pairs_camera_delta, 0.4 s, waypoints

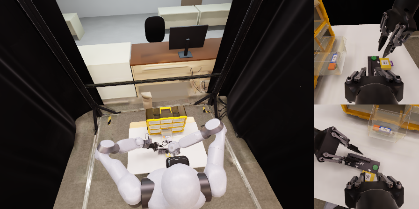R 113 465 1292, -6 43 90, 93 -30 20, 33. L 60 449 1330, 78 36 51, 6 77 -64, 28. Camera 1383, -3 -63 -78

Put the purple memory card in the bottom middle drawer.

R: position x=+0 y=+56 z=-13 rotation rx=+0.5 ry=+10.3 rz=+14.5 grip=+1 | L: position x=+0 y=+0 z=+0 rotation rx=+0.1 ry=+0.0 rz=+0.0 grip=+1
